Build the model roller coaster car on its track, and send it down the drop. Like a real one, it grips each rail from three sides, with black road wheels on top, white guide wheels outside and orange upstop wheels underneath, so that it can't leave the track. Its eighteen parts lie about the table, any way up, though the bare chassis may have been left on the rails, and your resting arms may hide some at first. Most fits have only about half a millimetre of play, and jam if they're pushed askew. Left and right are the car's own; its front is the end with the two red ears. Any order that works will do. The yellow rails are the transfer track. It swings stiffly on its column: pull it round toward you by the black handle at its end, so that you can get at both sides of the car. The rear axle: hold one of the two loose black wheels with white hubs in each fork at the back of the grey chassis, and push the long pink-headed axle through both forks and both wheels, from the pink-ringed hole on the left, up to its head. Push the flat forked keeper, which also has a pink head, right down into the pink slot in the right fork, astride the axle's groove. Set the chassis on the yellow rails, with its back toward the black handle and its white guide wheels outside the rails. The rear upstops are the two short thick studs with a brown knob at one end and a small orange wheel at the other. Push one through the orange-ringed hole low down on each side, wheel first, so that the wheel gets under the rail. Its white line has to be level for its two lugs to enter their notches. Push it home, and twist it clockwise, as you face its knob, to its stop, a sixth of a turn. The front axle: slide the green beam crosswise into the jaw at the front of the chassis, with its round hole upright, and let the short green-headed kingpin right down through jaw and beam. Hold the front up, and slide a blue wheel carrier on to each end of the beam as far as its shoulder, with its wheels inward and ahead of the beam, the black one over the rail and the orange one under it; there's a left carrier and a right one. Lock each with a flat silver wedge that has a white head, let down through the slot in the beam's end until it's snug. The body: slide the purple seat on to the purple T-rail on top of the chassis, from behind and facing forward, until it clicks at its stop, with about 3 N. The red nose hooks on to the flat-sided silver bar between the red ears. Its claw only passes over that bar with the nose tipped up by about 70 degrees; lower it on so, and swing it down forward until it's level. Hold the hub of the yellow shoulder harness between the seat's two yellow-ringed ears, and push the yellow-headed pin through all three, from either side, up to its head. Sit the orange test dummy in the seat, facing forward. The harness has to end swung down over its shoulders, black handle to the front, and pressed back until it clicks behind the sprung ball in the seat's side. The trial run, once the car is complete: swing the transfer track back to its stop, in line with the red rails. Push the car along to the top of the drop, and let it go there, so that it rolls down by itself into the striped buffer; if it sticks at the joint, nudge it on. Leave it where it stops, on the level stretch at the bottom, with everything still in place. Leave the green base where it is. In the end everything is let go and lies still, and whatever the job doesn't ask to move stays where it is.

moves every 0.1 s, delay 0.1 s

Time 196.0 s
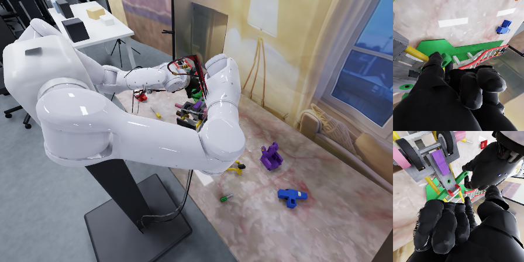C548 R510625434426529560443425466039e512588313 L494651444521597489538503592014e400624436

L488503476
L492502484
L494501487
L494501488e494513477
L496502491e494514472
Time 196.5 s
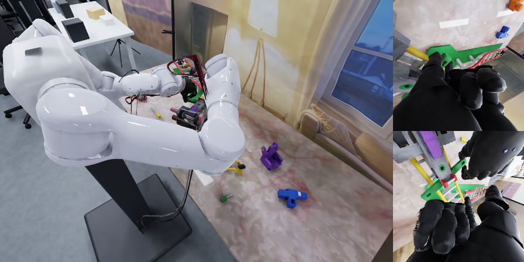C548 R510625434426529560443425466039e512588313 L490651436521597489539503592014e397628430

L496505491499505499490
L496504491500509499490
L494503491501511499490e481506495
L495502492501512499490e480506494
L494504491499509500490
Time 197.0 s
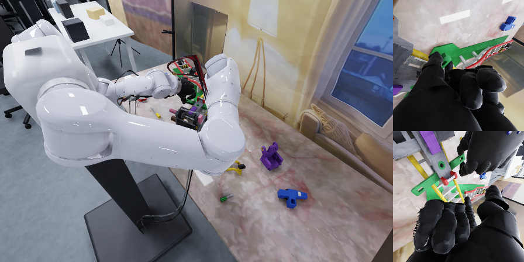C548 R510625434426529560443425466039e512588313 L488651433522597487550500586014e391633424

L494502493500505500490
L496501496
L498501497
L499501498e498502494
L499502498e498502494
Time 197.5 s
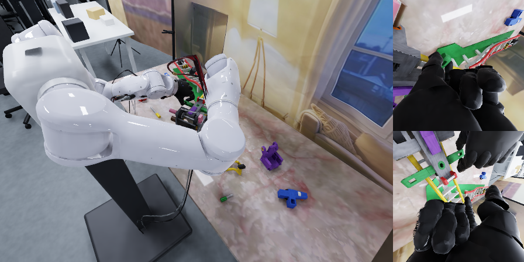C548 R510625434426529560443425466039e512588313 L487652431521597486556500583014e387633424

L499502497
L499501498
L499501498
L499501498
L499501498
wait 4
L500501500498500503490
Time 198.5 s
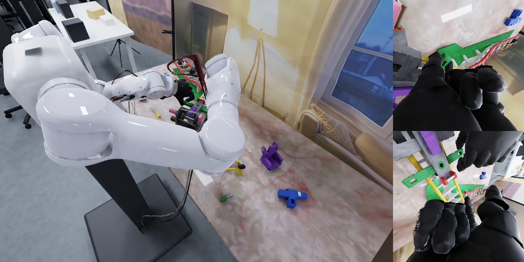C548 R510625434426529560443425466039e512588313 L487652431521597486556500583014e387634423

L500501500496500505490
L501500501497500503490
L501499501
Le501501496
hold
